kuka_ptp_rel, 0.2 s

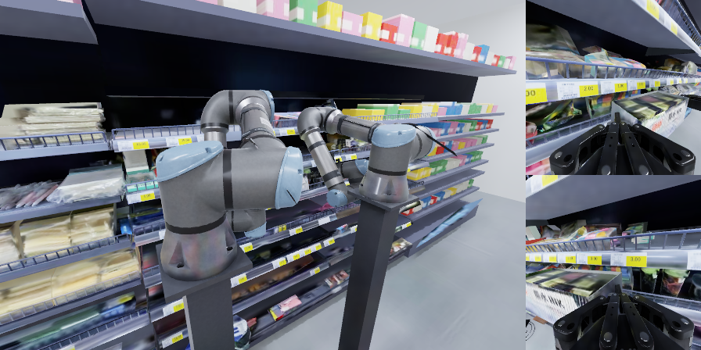R joints -87 -172 -139 110 108 0, 443 -344 360, 87 35 -34, 33 -94 -12, 0. L joints -114 -163 -127 92 80 -9, 435 -76 363, 78 -55 -30, -51 -84 20, 0. Camera -396 392 732, 82 -47 -31, -50 -87 0

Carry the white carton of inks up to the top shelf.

R: PTP_REL {A1 -0.02, A2 8.27, A3 -4.43, A4 -3.84, A5 0.01, A6 -0.01}
L: PTP_REL {A1 0.01, A2 7.47, A3 -3.56, A4 -3.91, A5 -0.01, A6 0.00}
L: GRIP(0.4)
